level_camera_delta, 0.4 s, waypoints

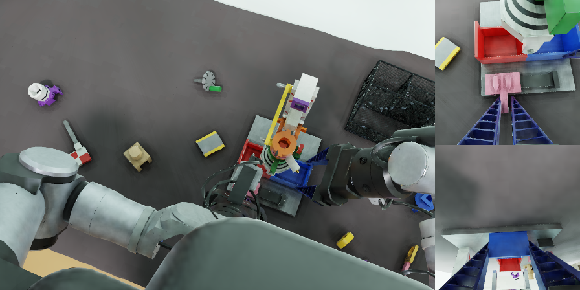R 182 864 229, -45 88 18, -37 0 -93, 56. L 52 870 183, 24 82 52, 91 0 -42, 17. Camera 892, 0 95 33, 100 0 0

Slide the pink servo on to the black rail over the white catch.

R500500500500500500488 L509499496500500500499
